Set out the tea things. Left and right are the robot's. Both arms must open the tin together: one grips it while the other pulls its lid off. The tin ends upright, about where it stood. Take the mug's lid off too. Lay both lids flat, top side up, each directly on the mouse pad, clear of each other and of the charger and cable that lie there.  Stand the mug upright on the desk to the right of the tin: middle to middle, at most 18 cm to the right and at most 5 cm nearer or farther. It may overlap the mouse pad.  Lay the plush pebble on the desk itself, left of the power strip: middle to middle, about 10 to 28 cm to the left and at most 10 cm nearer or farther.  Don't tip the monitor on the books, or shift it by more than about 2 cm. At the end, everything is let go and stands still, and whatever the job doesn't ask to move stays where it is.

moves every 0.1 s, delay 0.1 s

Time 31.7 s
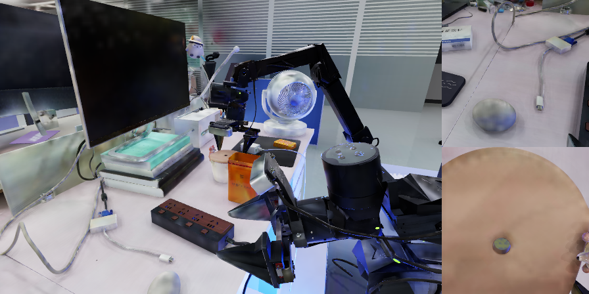C520 R508574438488598484416499554086 L501561325407531519519500598086

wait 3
R500500499500499500495
R500500499500499500495
hold
R500500500500500500506
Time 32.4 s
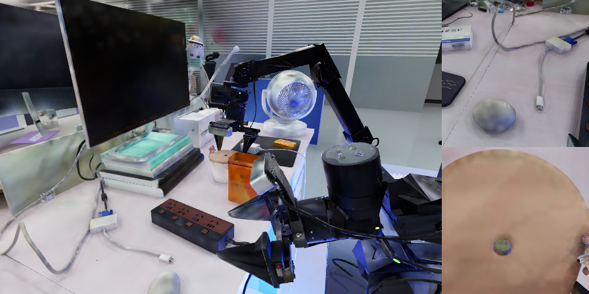C520 R508574437488598483416499554086 L501561325407531519519500598086

hold
R500501500500500500490
hold
R500500500500500500504
hold
R500501500500500500490
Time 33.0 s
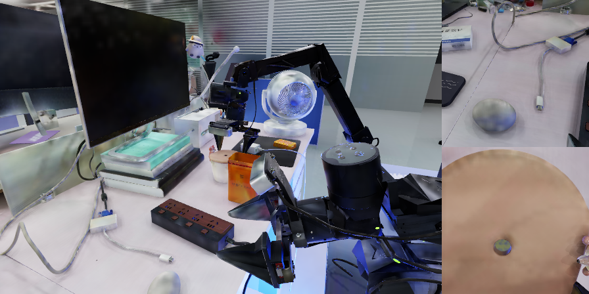C520 R508574437488598483416499554086 L501561325407531519519500598086

hold
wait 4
R500497500
R501495500
R502492500
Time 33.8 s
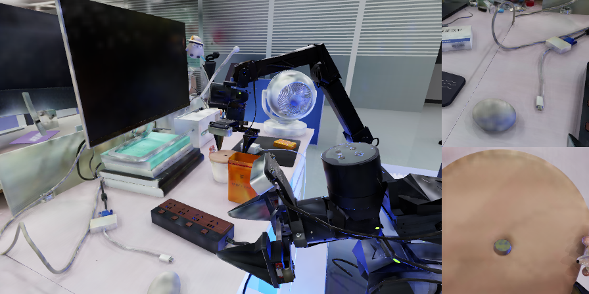C520 R508574437488598483416499554086 L501561325407531519519500598086

R503491500
R504490500
R505489499
R504491499
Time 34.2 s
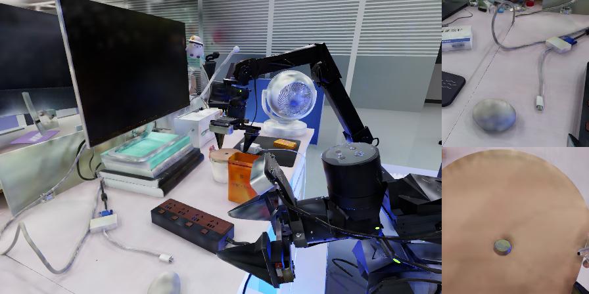C520 R509572437488598483416499554086 L501561325407531519519500598086

R503495499
R502497500
R501497500
R501497500
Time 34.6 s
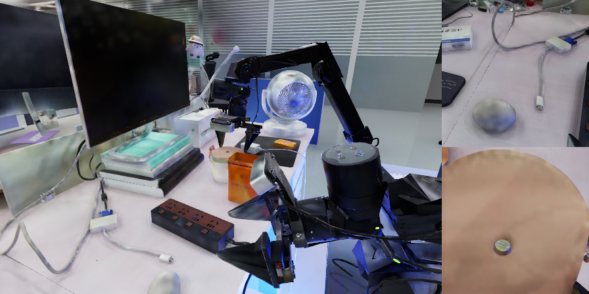C520 R510571437488598483416499554086 L501561325407531519519500598086

R501497500
R500497500
R500498500
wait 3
R505489500
R511479499
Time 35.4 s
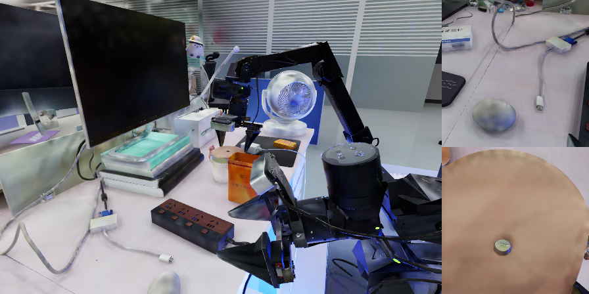C520 R511570437488598483416499554086 L501561325407531519519500598086

R516474511
R519475523
R523490541
R525503552
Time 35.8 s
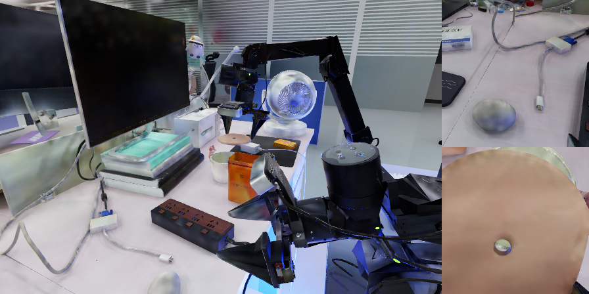C520 R517560444487598483416498555086 L501561325407531519519500598086

R525510556500500499490
R522509555500501500490
R521510554500510501490
R522513553500518501490
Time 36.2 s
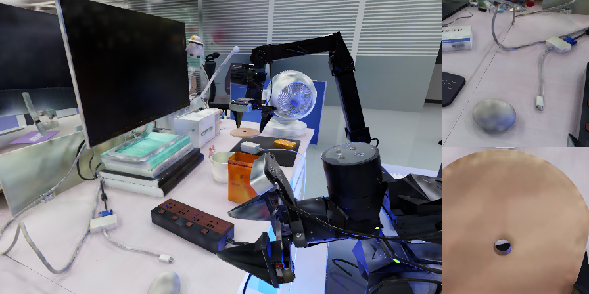C520 R528563467487598484420500561086 L501561325407531519519500598086

R520515550500528501490
R517515546500535501490
R513515540500539501490
R512515538501540500490
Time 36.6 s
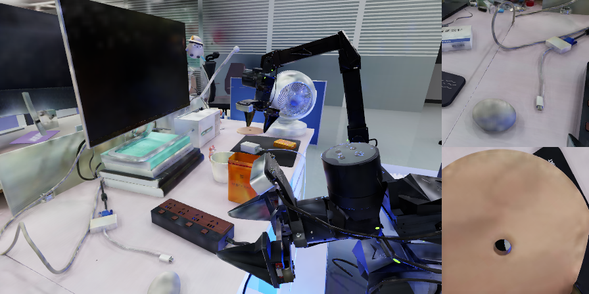C520 R536568484481598490451499587086 L501561325407531519519500598086

R511515535501540500490
R511515534501541500490
R511515533501541500490
R512515533501541500490
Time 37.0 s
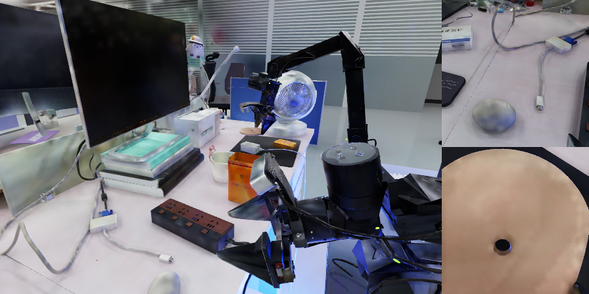C520 R540573494479598499493499600085 L501561325407531519519500598086

R512516534501542500490
R513517534501542500490
R511525530501536500490
R510532525501531499490
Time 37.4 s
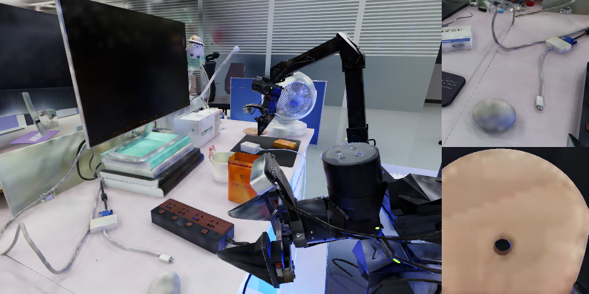C520 R545579507482598511547499588085 L501561325407531519519500598086

R506532517501519499490
R502528511501510500490
R501521506501504500490
R501516505
